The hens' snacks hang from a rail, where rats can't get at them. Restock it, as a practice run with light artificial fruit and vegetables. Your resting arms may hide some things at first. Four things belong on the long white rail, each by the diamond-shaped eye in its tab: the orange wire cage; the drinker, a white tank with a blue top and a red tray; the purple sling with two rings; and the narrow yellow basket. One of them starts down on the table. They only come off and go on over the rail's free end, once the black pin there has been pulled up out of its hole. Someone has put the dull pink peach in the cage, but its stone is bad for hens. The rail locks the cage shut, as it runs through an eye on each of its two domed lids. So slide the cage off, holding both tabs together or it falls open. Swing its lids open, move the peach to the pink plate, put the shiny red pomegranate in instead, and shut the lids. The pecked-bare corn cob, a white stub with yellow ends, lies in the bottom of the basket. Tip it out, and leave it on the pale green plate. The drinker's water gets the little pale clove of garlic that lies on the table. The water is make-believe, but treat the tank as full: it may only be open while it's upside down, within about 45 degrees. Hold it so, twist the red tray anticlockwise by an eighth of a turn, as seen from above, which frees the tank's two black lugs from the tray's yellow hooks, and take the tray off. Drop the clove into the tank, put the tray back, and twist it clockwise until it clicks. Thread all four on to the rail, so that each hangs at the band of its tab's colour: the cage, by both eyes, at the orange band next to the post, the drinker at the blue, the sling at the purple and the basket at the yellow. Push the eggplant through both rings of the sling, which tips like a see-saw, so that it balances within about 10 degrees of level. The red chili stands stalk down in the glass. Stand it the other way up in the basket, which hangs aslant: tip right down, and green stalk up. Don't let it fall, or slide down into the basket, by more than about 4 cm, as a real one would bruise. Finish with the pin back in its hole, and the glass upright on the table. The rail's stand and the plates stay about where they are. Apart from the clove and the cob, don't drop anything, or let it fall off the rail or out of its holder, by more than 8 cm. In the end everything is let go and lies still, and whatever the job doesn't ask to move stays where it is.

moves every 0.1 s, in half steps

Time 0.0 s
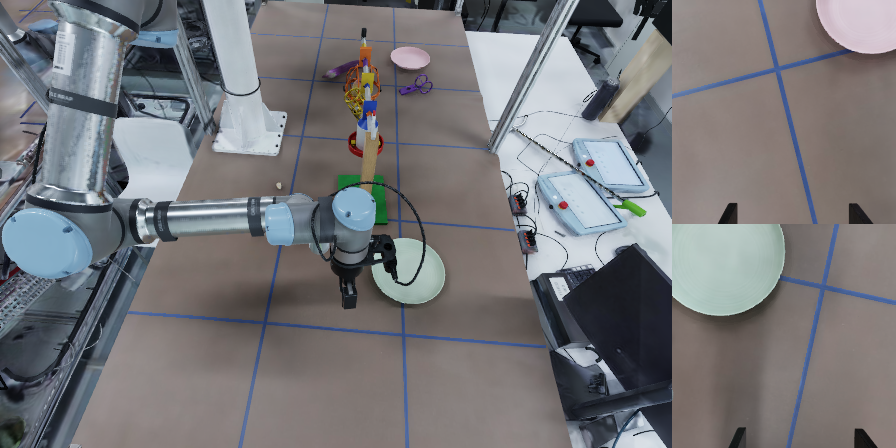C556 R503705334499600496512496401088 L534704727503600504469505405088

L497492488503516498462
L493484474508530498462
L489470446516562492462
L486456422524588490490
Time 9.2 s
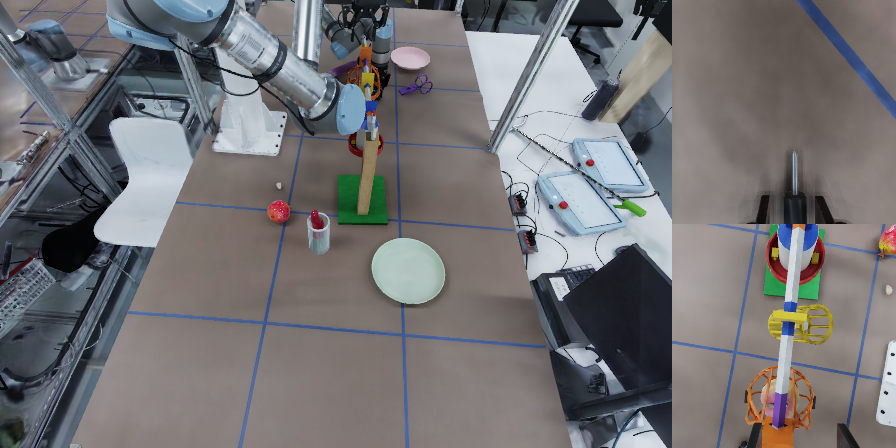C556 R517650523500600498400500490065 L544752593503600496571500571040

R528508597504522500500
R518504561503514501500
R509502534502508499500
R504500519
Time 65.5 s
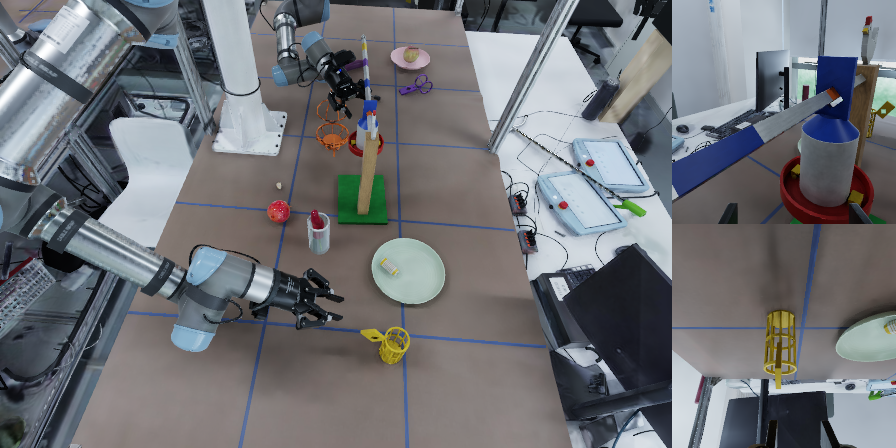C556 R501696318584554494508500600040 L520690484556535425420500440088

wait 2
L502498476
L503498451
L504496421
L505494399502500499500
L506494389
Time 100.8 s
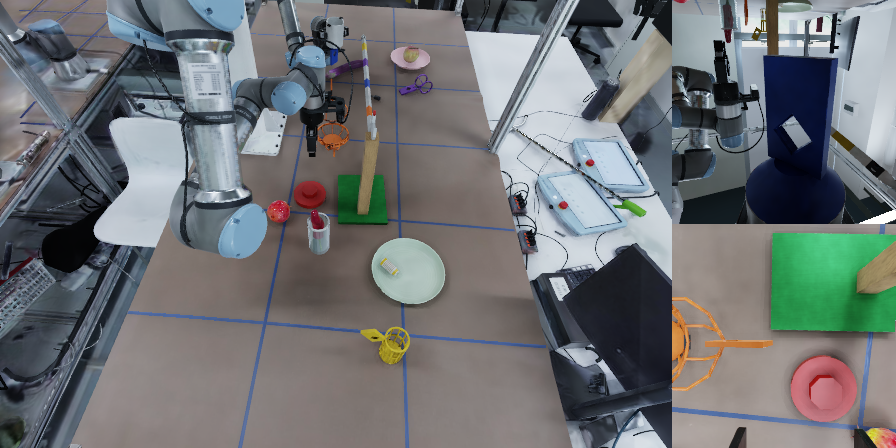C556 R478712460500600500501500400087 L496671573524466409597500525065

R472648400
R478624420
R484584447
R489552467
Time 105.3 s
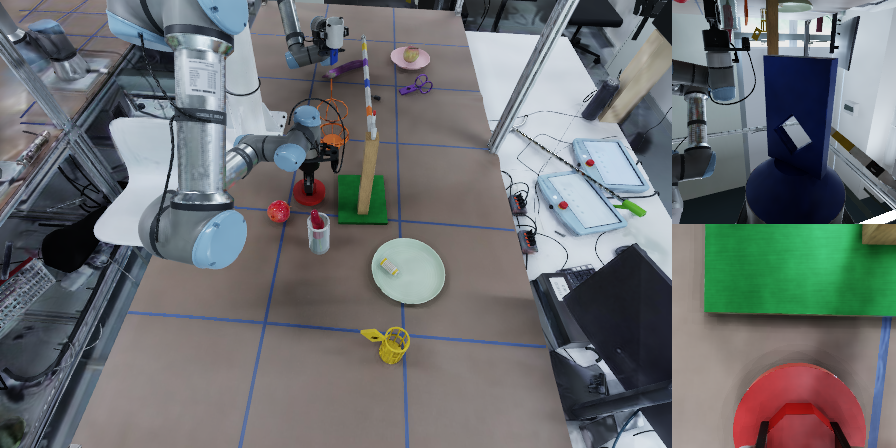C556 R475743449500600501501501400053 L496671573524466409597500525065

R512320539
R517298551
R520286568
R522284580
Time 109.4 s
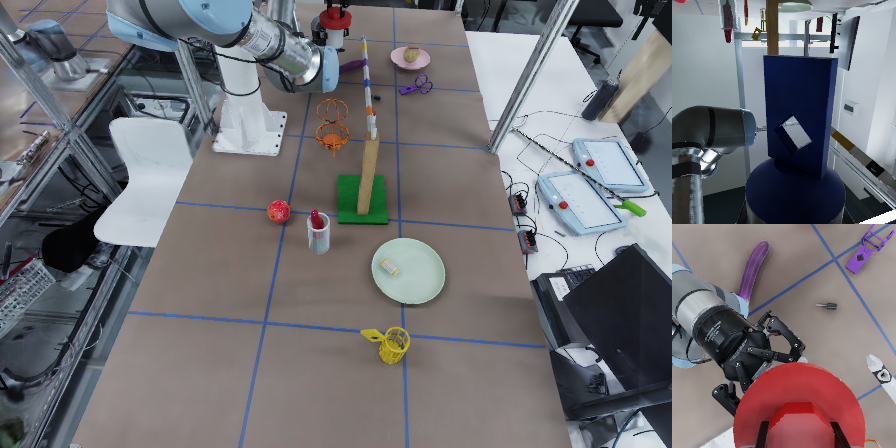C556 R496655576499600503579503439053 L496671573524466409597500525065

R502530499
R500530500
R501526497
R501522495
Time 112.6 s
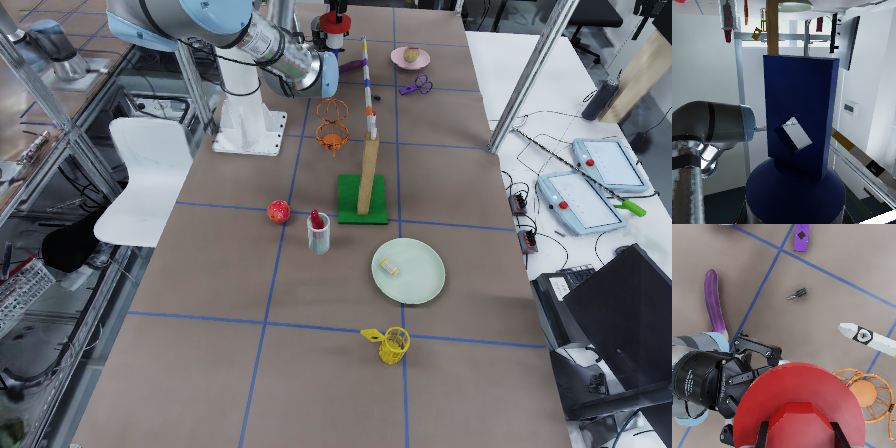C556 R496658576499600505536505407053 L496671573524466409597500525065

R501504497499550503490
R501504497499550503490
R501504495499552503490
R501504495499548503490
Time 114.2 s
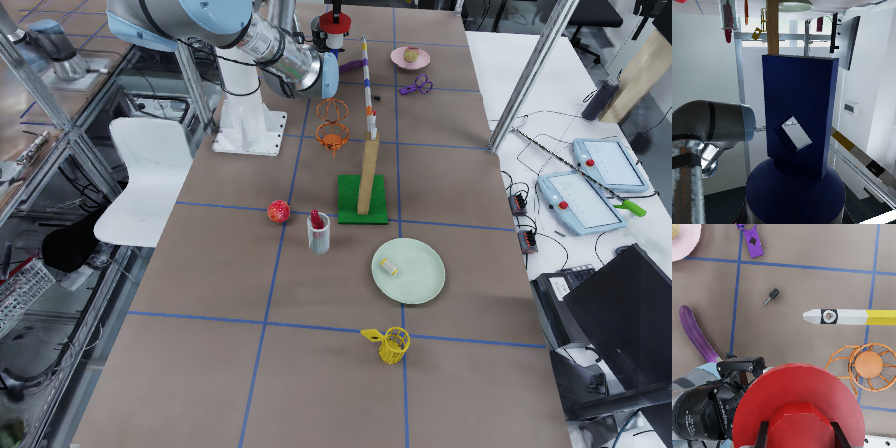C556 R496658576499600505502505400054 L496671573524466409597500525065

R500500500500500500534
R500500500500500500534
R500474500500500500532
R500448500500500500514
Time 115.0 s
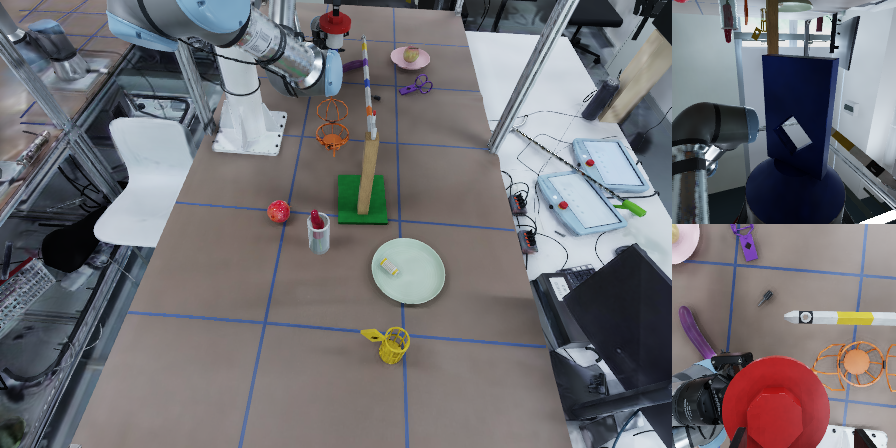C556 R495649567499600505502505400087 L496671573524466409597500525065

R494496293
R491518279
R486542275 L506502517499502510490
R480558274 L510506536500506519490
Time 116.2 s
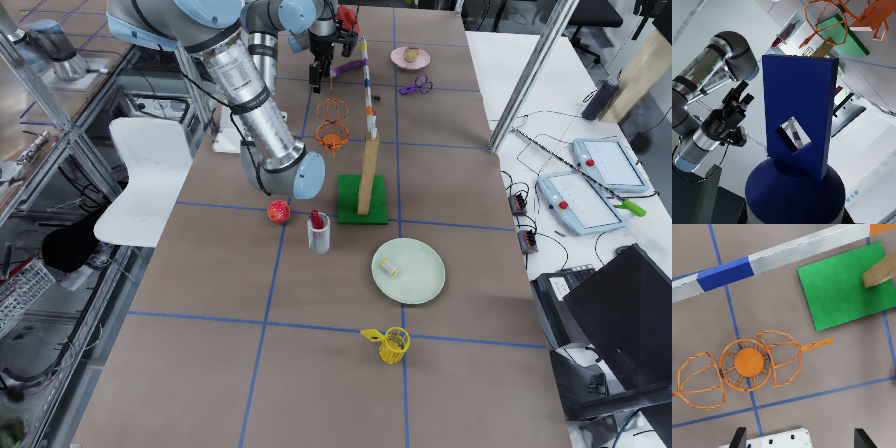C556 R484673490499600503464503407087 L501674591530486406568573511065

R401616321497608502500 L521512585486502635490
R397616326497608502500 L522512583486496635490
R396618327497610502500 L522512583484492636490
R394618328497610502500 L522512583483486634490
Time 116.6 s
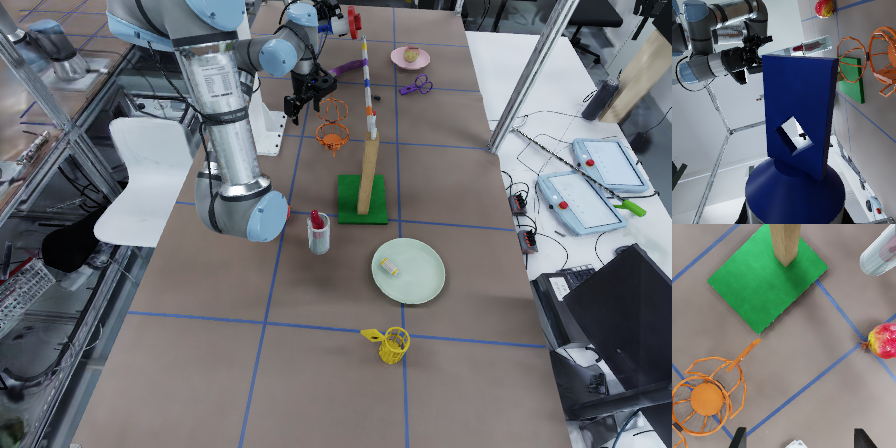C556 R472688469499600502426501432087 L503676601535499406518598506065

R394618328497610502500 L522512583480482633490
R392618329497610499500 L522512583477478633490
R396614336497606499500 L522512583476472631490
R401608340497602499500 L519512582474468630490
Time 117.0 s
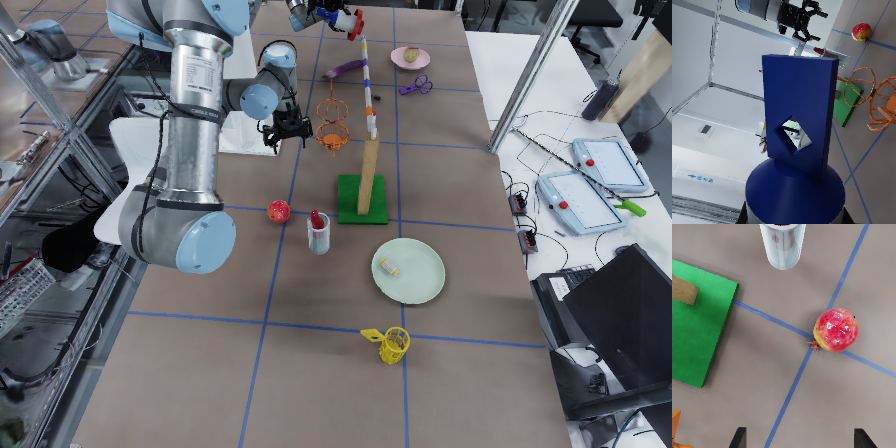C556 R459703448500600501404500472087 L506678611540513409463593496065

R418590367497584499500 L519512582471462627490
R433574389497570499500 L519512582469458626490
R455550425500546500500 L521510581468454625490
R474530453500528500500 L520510579467450623490
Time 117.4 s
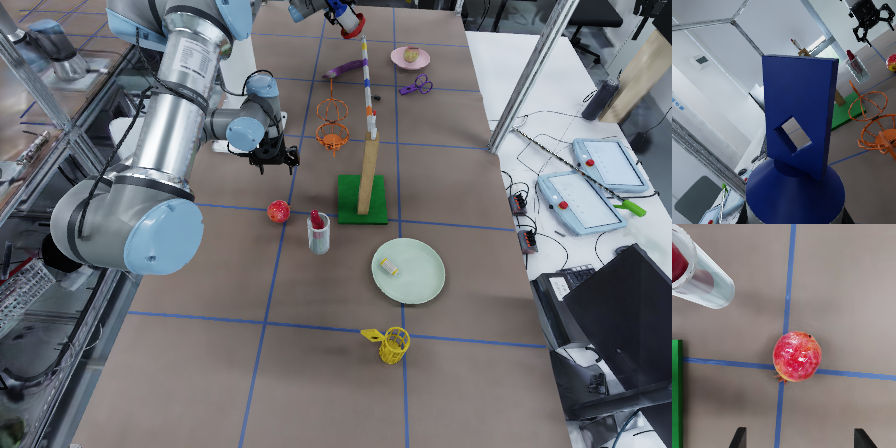C556 R450713434500600500400500502087 L509679621545525414423560477065

R486516473500516500500 L519510575467448616490
R494508487500508500500 L517510571467448608490
R497506495 L515508559471456588490
R499504498 L511506549477462570490
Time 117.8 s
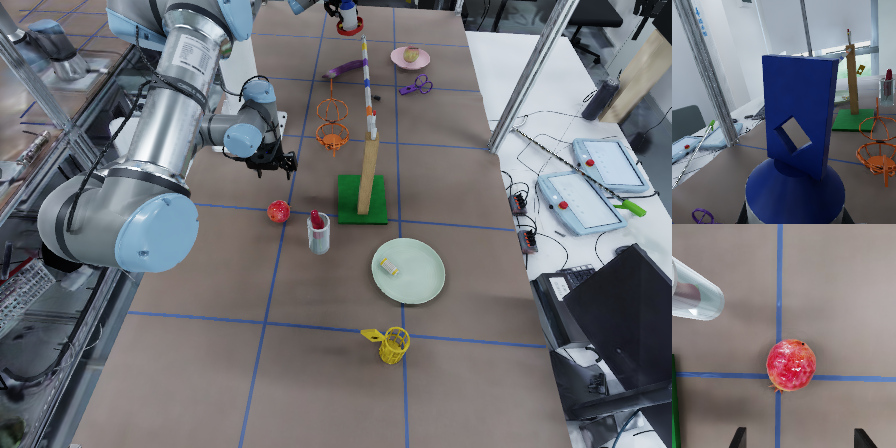C556 R449714432500600500400500507087 L511681628548534419412521457065

L508504533484474547490
L504500519490484530490
L502500511495492515490
L500498504497496507490
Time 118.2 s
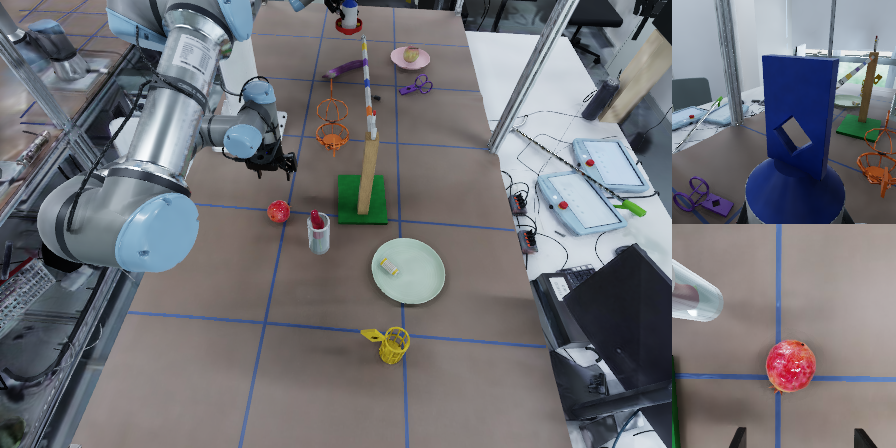C556 R449714432500600500400500508087 L512681632550539422415501447065

hold
hold
hold
hold
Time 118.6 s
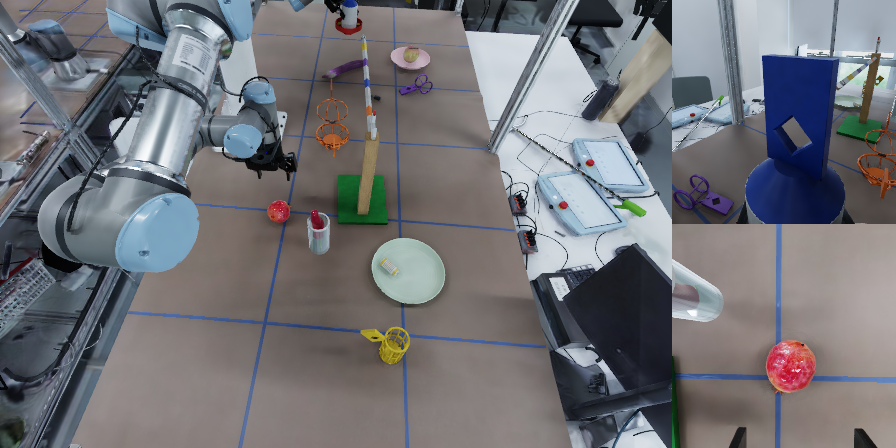C556 R449714432500600500400500507087 L512681633550539422416500446065

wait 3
R501514483
R501530467
R503558447
R503580431
R503594442
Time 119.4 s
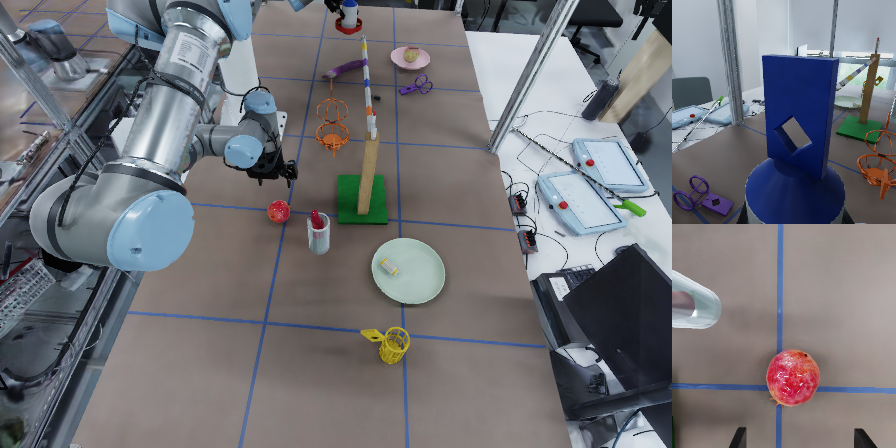C556 R449720428500600500400500507087 L512681633550538422416500446065

R502600457
R501602474
R501604486
R499602494
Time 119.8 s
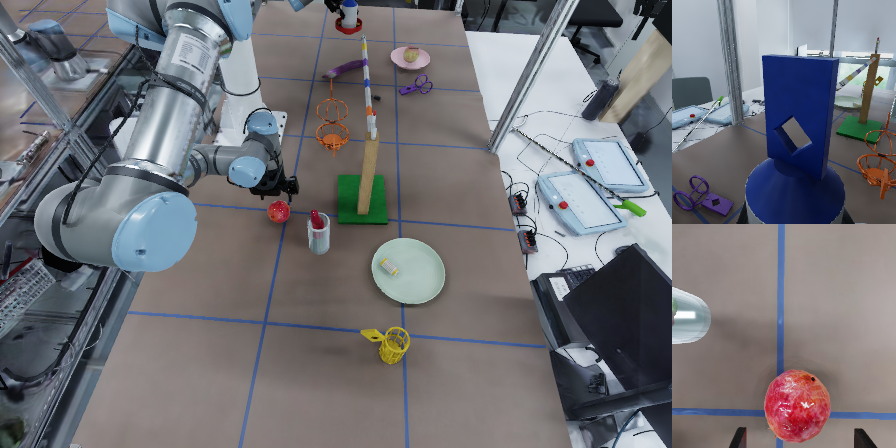C556 R450732423500600500400500507087 L512681633550538422416500446065

R498602497
R499588498
R499576498
R499562498
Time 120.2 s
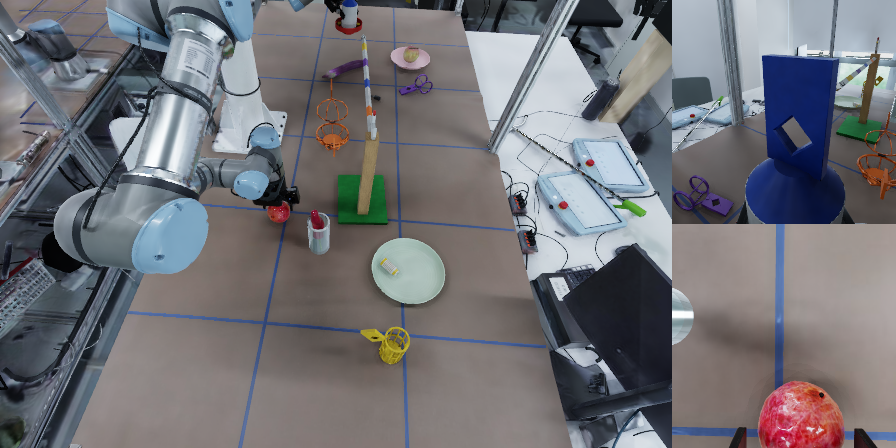C556 R450743423500600500400500507087 L512681633550538422416500446065

R499550498
R499536498
R499522498
R500514500500500500460
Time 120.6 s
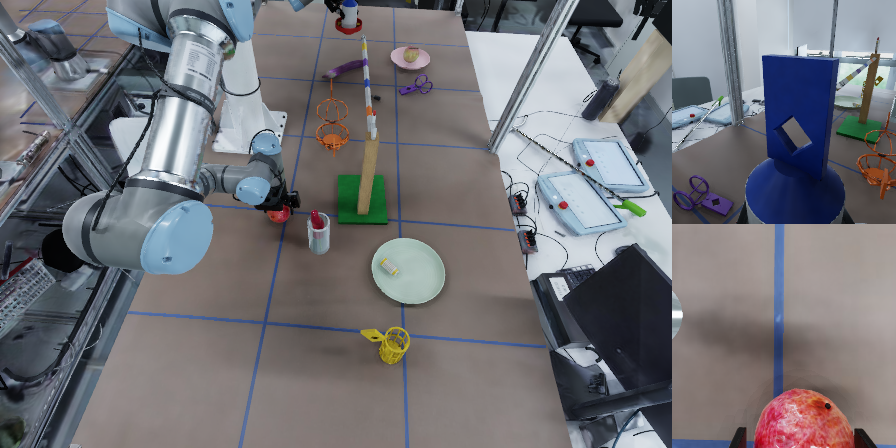C556 R450748423500600500400500507087 L512681633550538422416500446065

R500508500500500500460
R500504500500500500460
hold
R497502499500500500460
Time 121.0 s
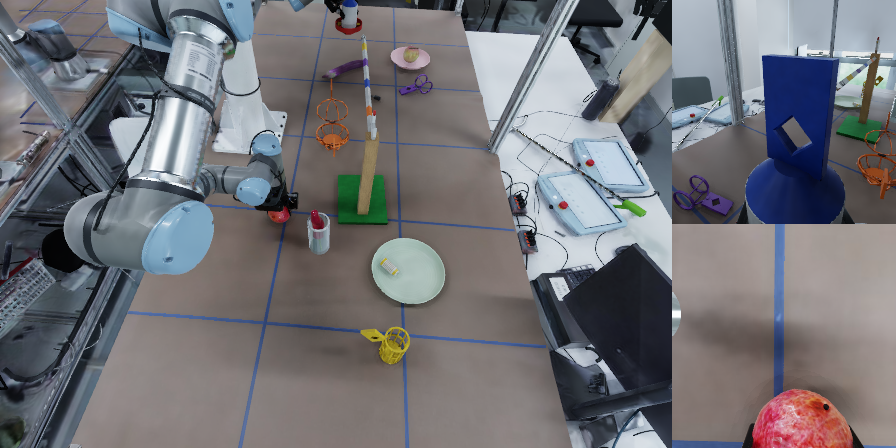C556 R450748423500600500400500507070 L512681633550538422416500446065

R499502498500500500460
R499502498500500500460
R497474499500500500460
R497448499
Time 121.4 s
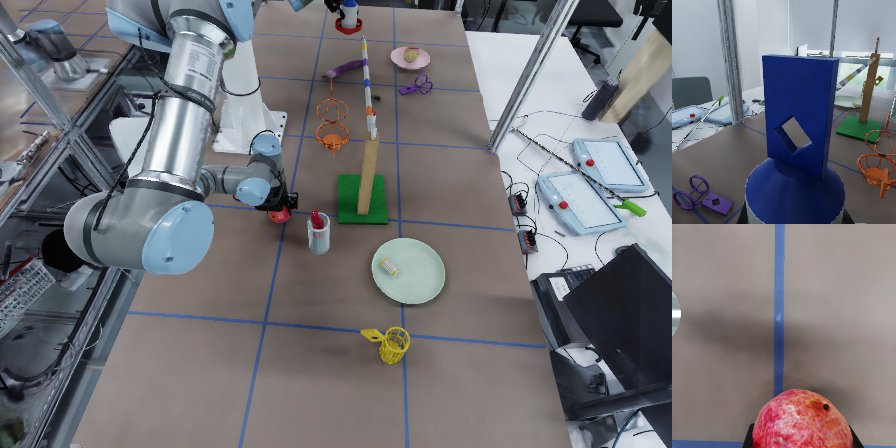C556 R450748423500600500400500507070 L512681633550538422416500446065

R511406522
R524372544500504500490
R545346578500526500490
R558332603500548500490
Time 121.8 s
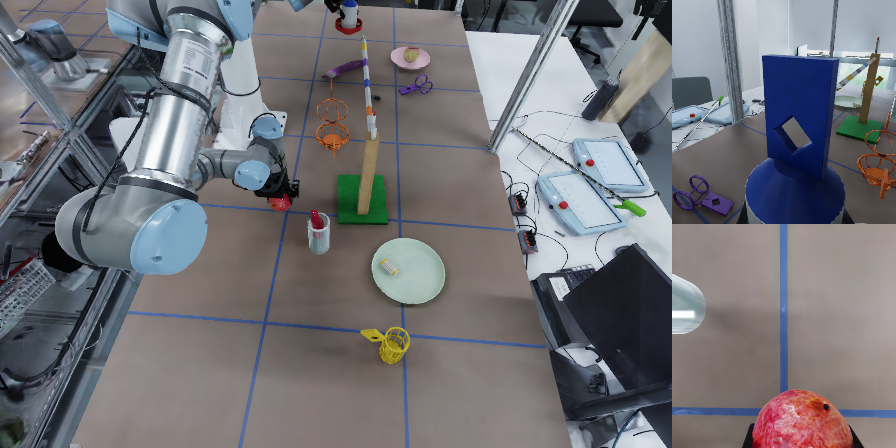C556 R452734428500600500401500510070 L512681633550538422416500446065

R571326625500578500490
R576324638500600500490
R586336651500614500490
R591348662500624500490
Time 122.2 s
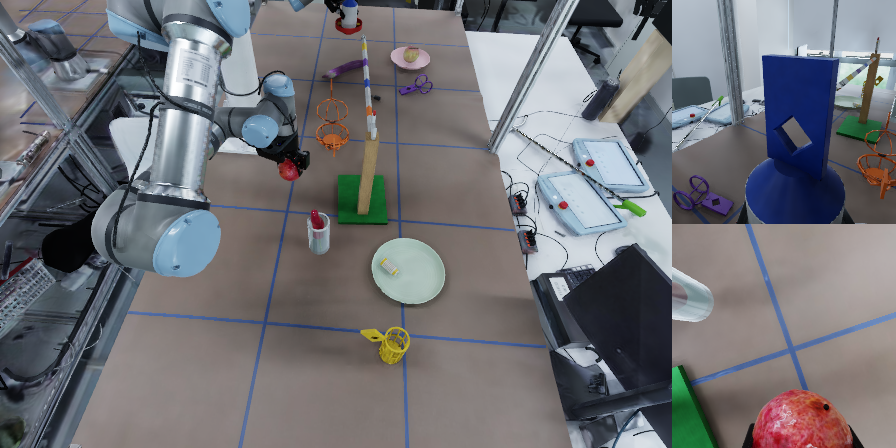C556 R462714445500600500411500546070 L512681633550538422416500446065

R601378675500628500490
R605404686500630500490
R611434695500630500490
R616458701500630500490
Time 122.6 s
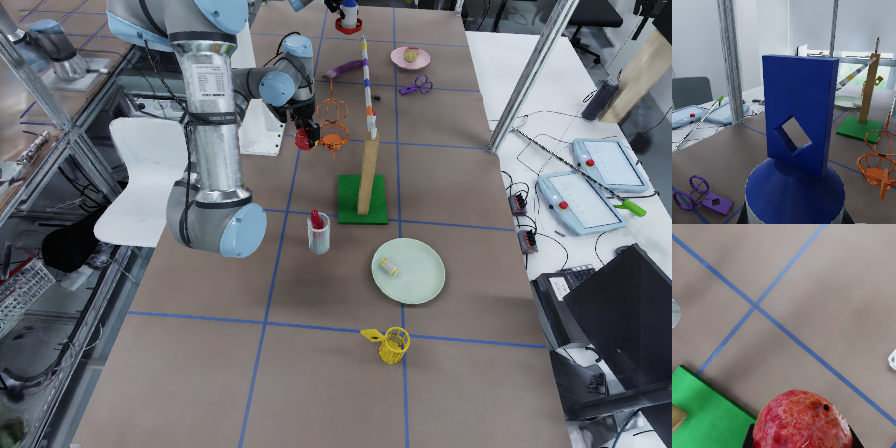C556 R474703468500600500448500585070 L512681633550538422416500446065

R618476707500616500490
R619488709500602500490
R608518710500572500490
R598544709500546500490
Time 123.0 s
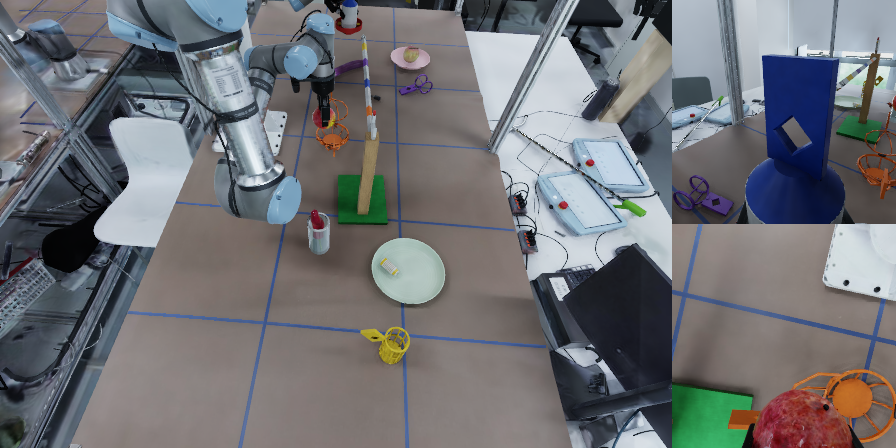C556 R486701490500600500486500599070 L512681633550538422416500446065

R573580694500526500490
R554608678500514500490
R530608643500506500490
R519600612
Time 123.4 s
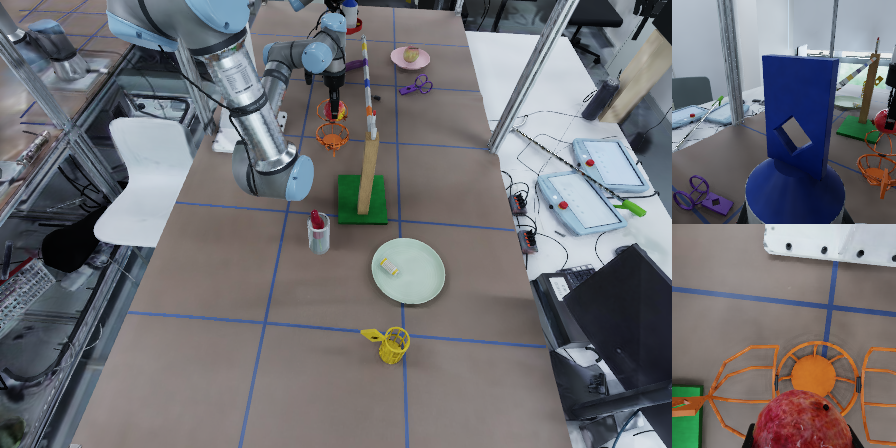C556 R496713514500600500497500600070 L512681633550538422416500446065

R509570574
R504544545
R500524523
R500512512
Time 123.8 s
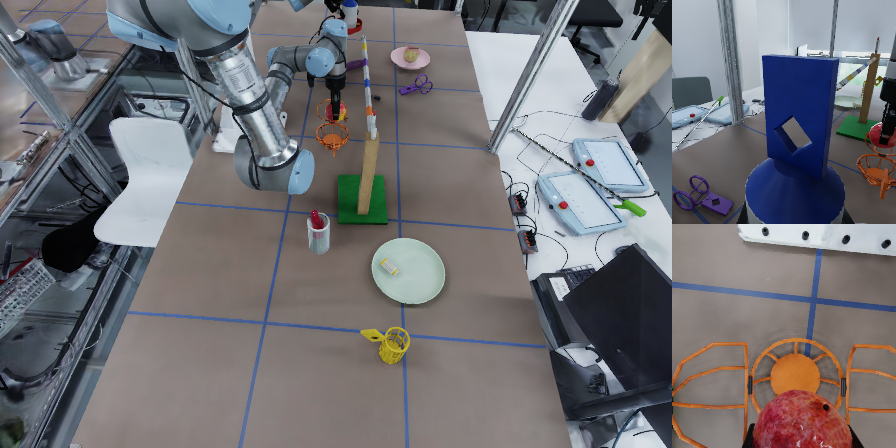C556 R496720521500600500497500600070 L512681633550538422416500446065

R500506504
R500500500
R500496496
R500496496
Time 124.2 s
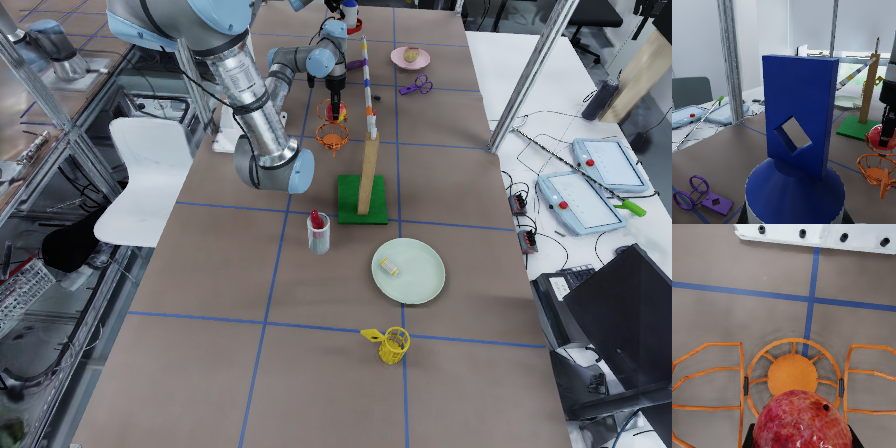C556 R496721522500600500497500600070 L512681633550538422416500446065

R500496496
R500496496
R500498496
R500500496
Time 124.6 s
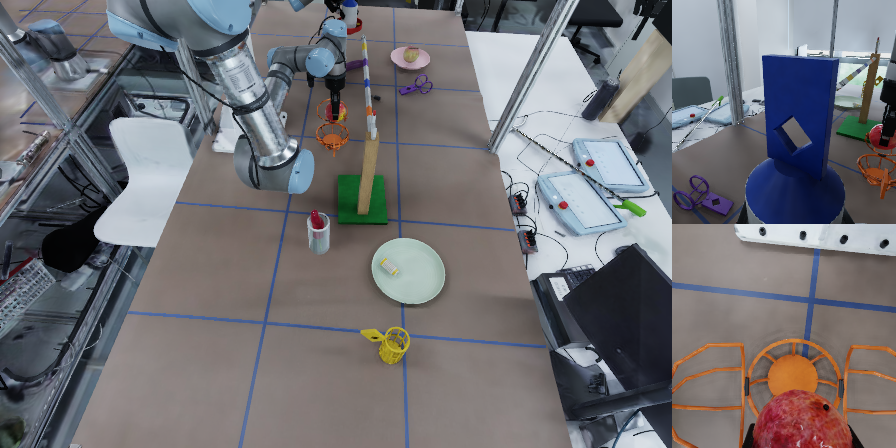C556 R496720522500600500497500600070 L512681633550538422416500446065

hold
hold
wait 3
R496524500
R491550501
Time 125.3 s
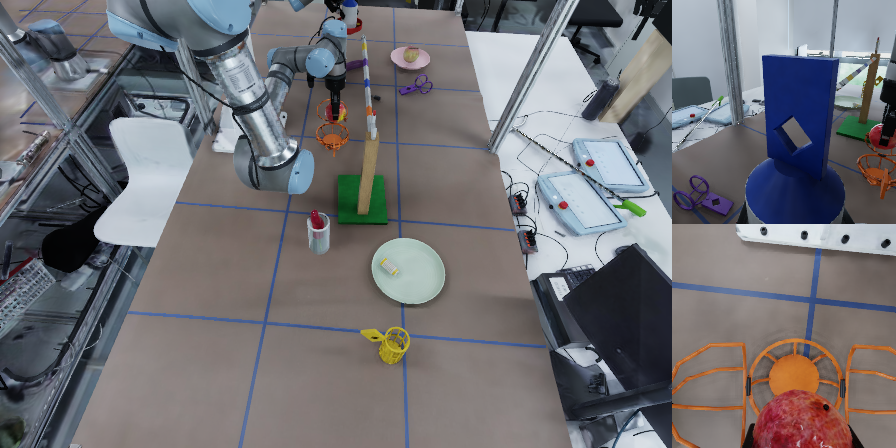C556 R496721522500600500497500600070 L512681633550538422416500446065

R486584499500502500490
R480610498
R483618499
R487618498
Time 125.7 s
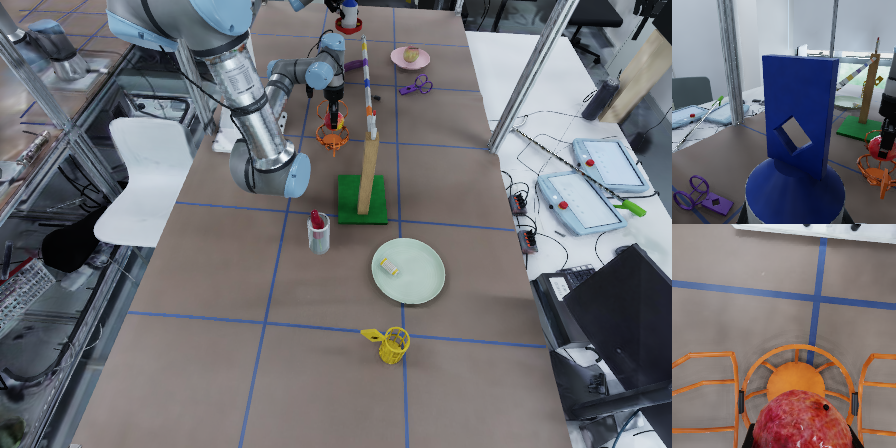C556 R495732521500600500498500600070 L512681633550538422416500446065

R490602499
R493588500
R496570500
R496556500
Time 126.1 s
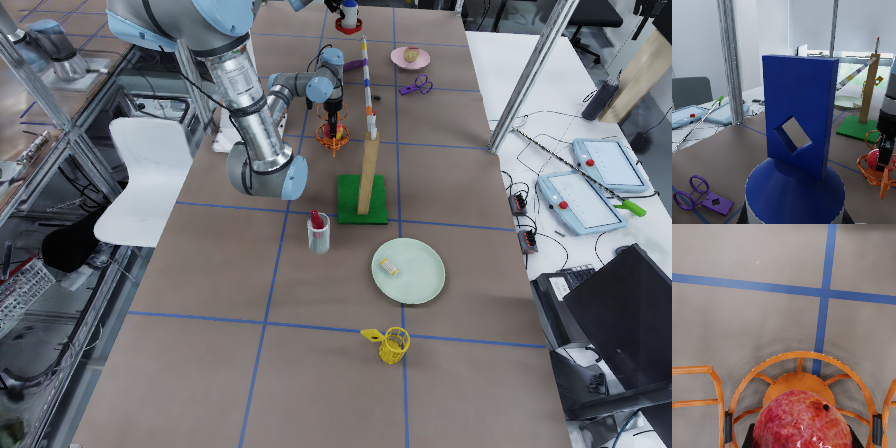C556 R494743521500600500498500600070 L512681633550538422416500446065

R497538499
R497524499
R498514501500500500518
R497508502500500500518
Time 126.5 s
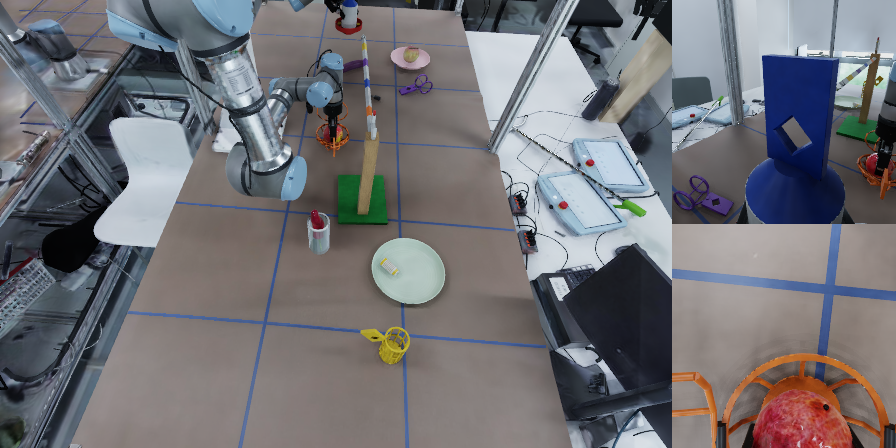C556 R494747521500600500498500600070 L512681633550538422416500446065

R497504502500500500518
R498502501498500501518
R498500501498500501516
hold
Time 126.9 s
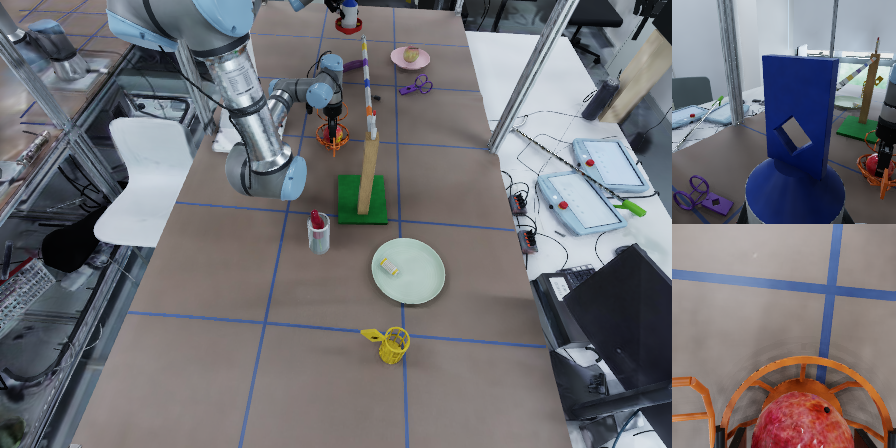C556 R494747521500600500498500600087 L512681633550538422416500446065

R499496503
R499496503
hold
hold
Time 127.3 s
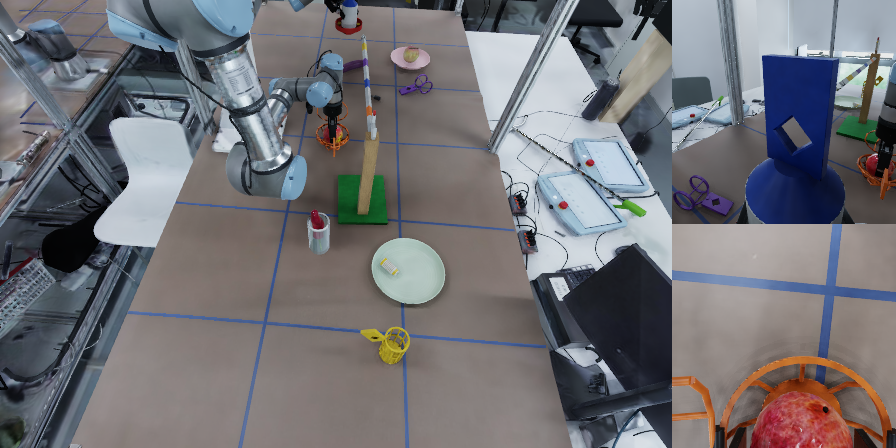C556 R494747521500600499498501600087 L512681633550538422416500446065

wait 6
R502476499
R502452499
R501408497
R503372498
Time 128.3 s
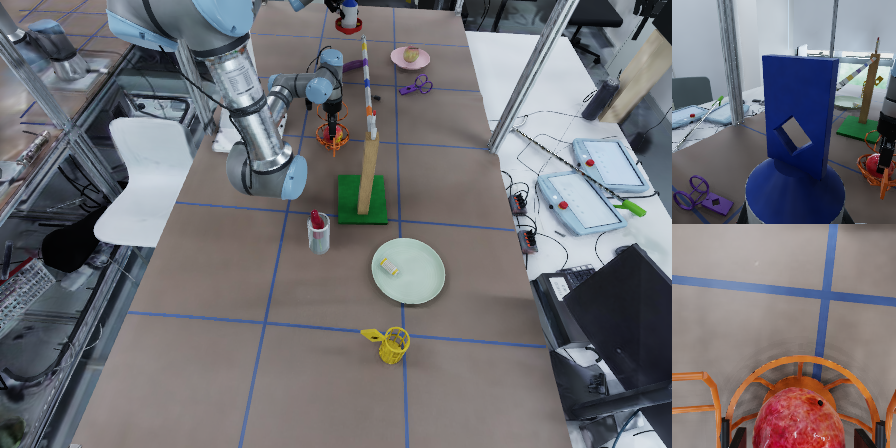C556 R494742521500600499498501600087 L512681633550538422416500446065

R502344499
R502328499
R504338467508502498500
R504352437515502493500
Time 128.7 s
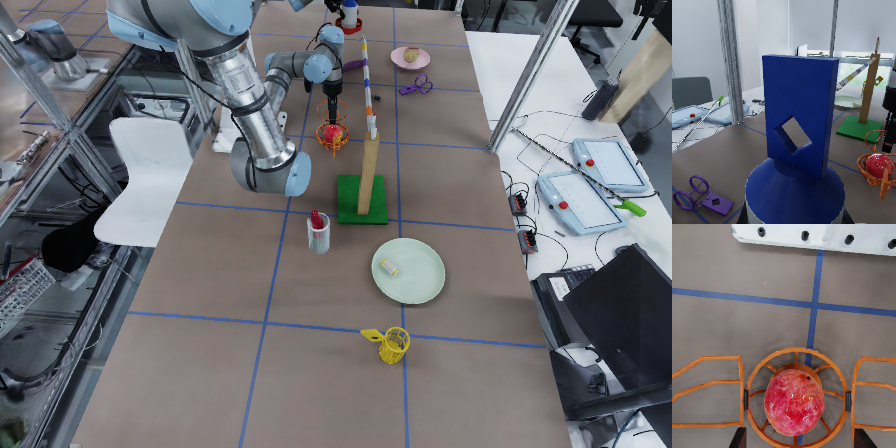C556 R494722521500600501498499600087 L512681633550538422416500446065

R506394394524502490500
R507432360531504489500
R508460339536504486500
R507476325540504485500
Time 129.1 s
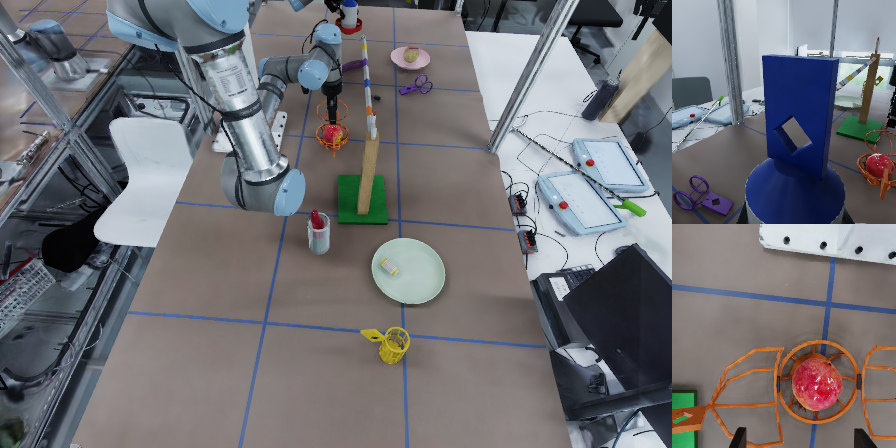C556 R495713506505599512499488599087 L512681633550538422416500446065

R508482320540504485500
R508486315542504484500
R505502343536502486500
R505518369532502488500
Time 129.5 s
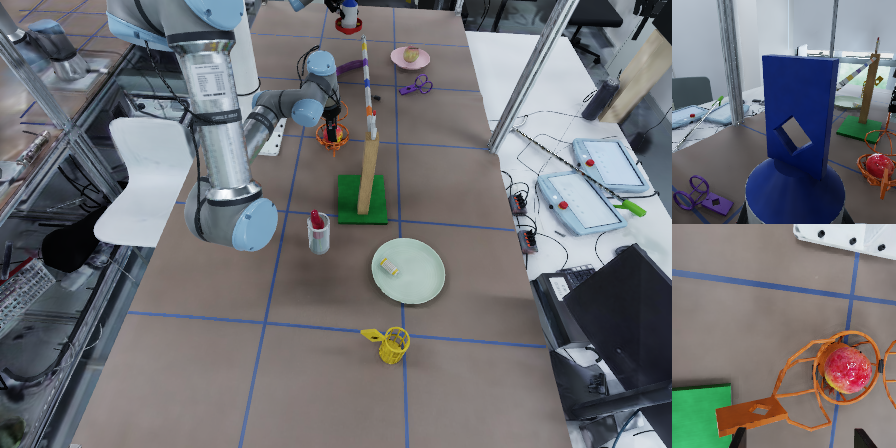C556 R496712485511595529499471596087 L512681633550538422416500446065

R503540419523502491500
R502560461513502494500
R502578492508502498500
R501588513
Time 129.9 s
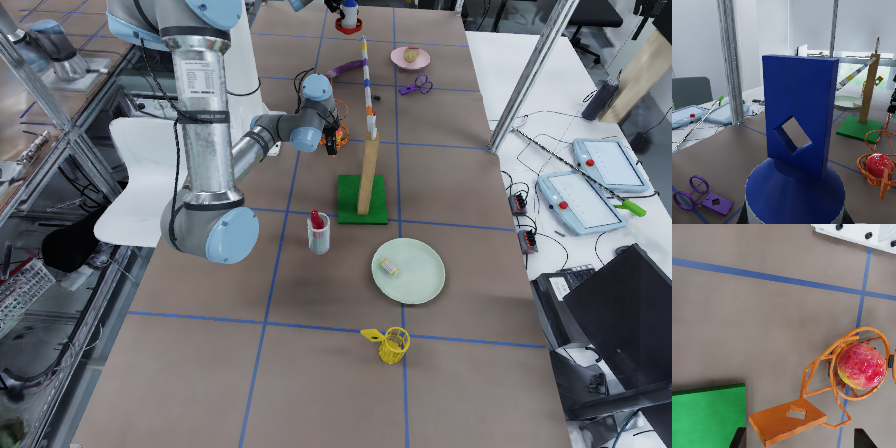C556 R496716479514592536498464593087 L512681633550538422416500446065

R499586522
R499582526
R498560520
R499540514
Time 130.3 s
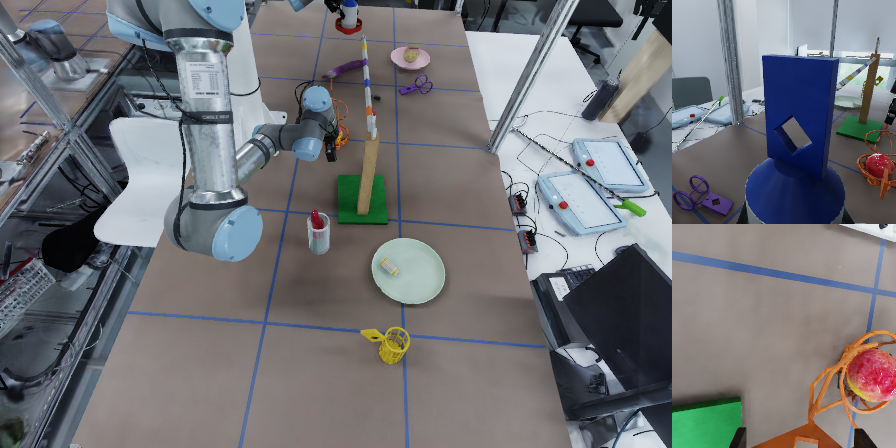C556 R496727482514592537498463593087 L512681633550538422416500446065

R500512512498500501500
R501490513496500500500
R500466523488498503500
R499446533481498507500
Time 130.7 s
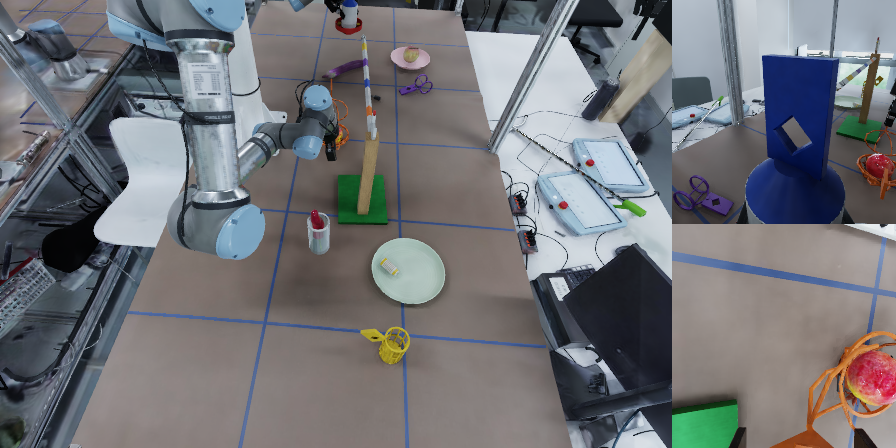C556 R496727484514593535498465594087 L512681633550538422416500446065

R498436543475496508500
R499430549471498510500
R499430557469498511500
R499432564468498512500
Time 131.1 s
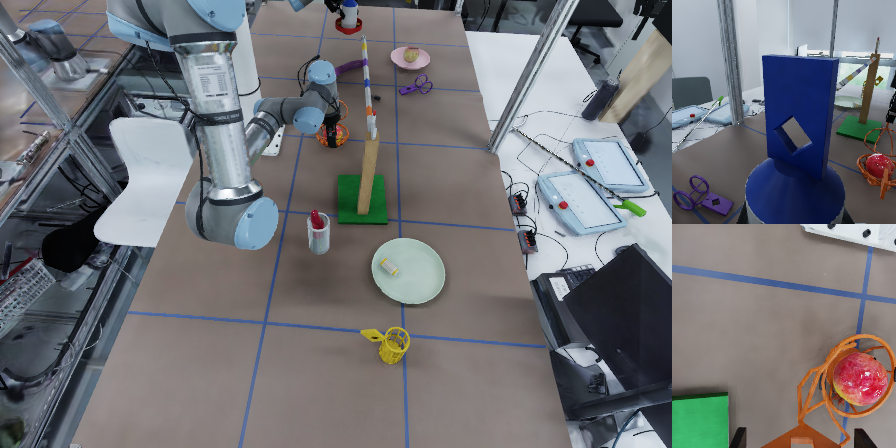C556 R495719490510597524498476597087 L512681633550538422416500446065

R497438569468498512500
R498442574468498512500
R498450578468498512500
R497458584469498511500
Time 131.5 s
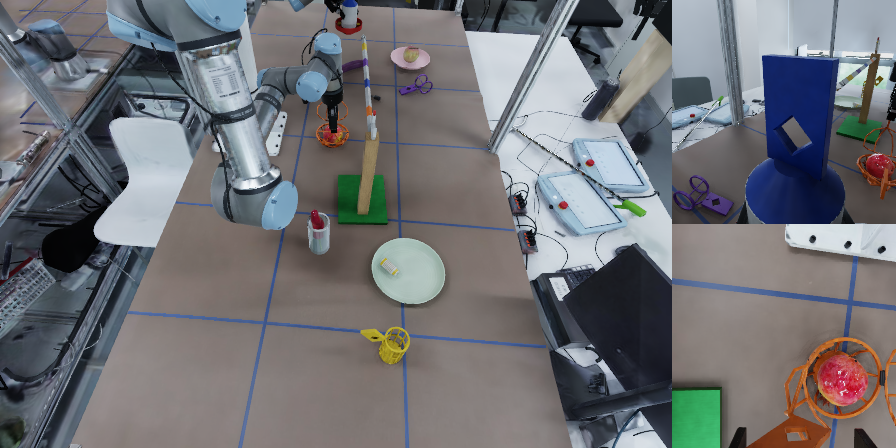C556 R495712499504599511498489599087 L512681633550538422416500446065

R496468586473500509500
R495476589477500509500
R497486593485500507500
R497494593490500503500
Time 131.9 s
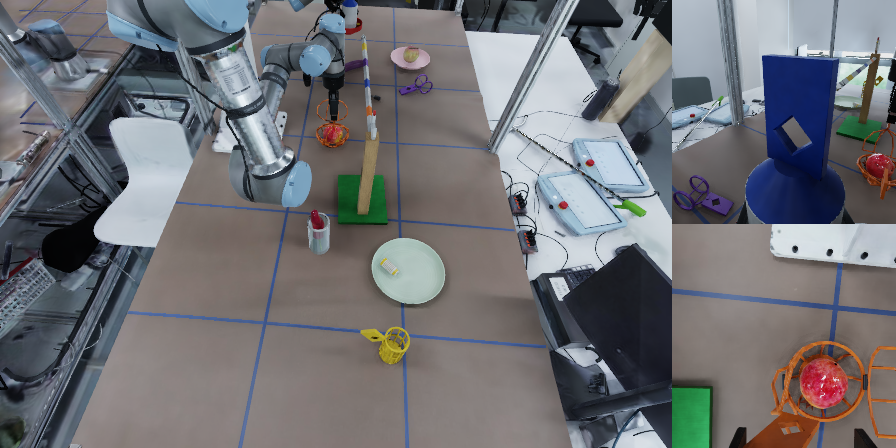C556 R495709509501600502498498600087 L512681633550538422416500446065

R498502594495500503500
R498510594
R497514588
R498518583
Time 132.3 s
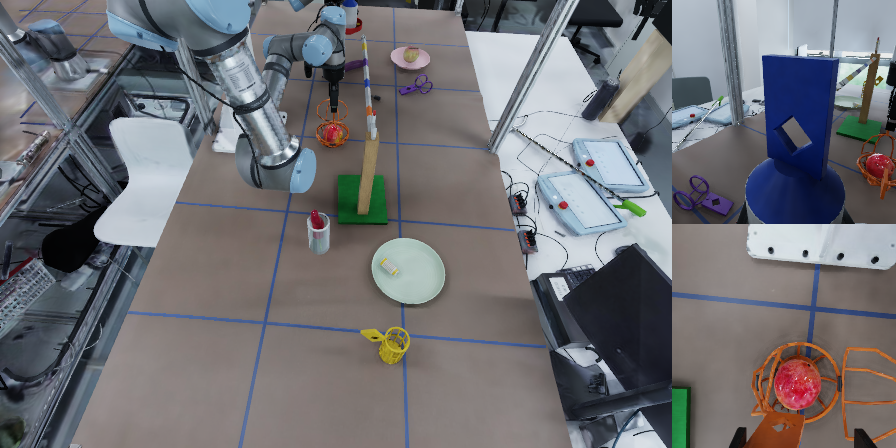C556 R495710520500600500498500600087 L512681633550538422416500446065

R498516559
R499512540
R499506522
R500504512
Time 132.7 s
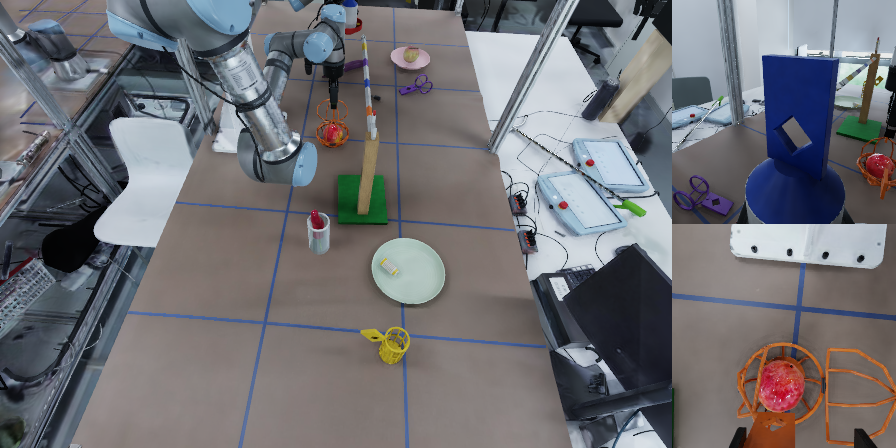C556 R494711526500600500498500600087 L512681633550538422416500446065

R500502504
hold
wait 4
R502474496
R506450494
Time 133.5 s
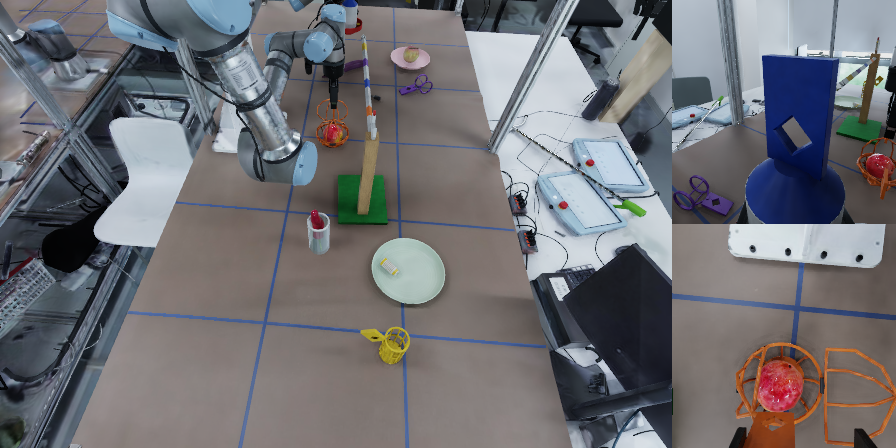C556 R494711527500600500498500600087 L512681633550538422416500446065

R506430522
R510416552
R507436596497500499500
R505458632493500500500
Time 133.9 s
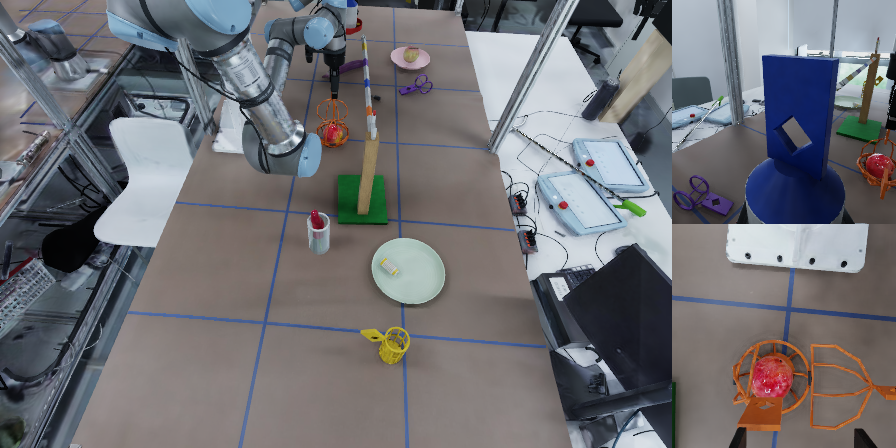C556 R495702532500600500498500600087 L512681633550538422416500446065

R496494652479500503500
R487522664465500505500
R481544666451502508500
R476558666441502510500
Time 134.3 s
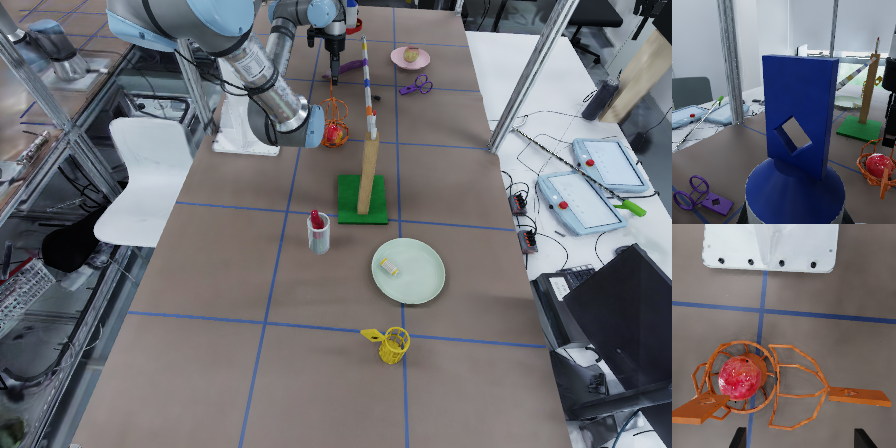C556 R495703549498599490498510599087 L512681633550538422416500446065

R476568638442502509500
R478576611449502508500
R483580561464500506500
R488586523476500503500
